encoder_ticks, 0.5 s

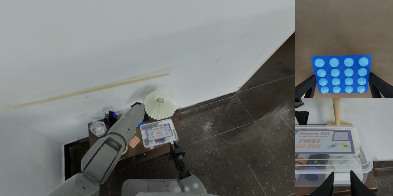R joints 15 -5 19 55 -1 38 -6, 388 -92 46, 95 22 -20, 22 -97 0, 22. L joints 26 5 -34 -32 72 42 -38, 550 126 12, 0 0 -100, 31 -95 0, 73. Torso joints -340. Base. Camera 159 59 1020, 51 1 -86, 1 -100 -1
2217,1996,2268,2678,2036,2485,1976,22,2346,2101,1659,1683,2868,2525,1614,73,-340,0,0,2048

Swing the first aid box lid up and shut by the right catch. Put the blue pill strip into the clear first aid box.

2234,1989,2266,2730,2033,2394,1982,18,2341,2106,1662,1666,2869,2527,1603,65,-340,0,0,2048
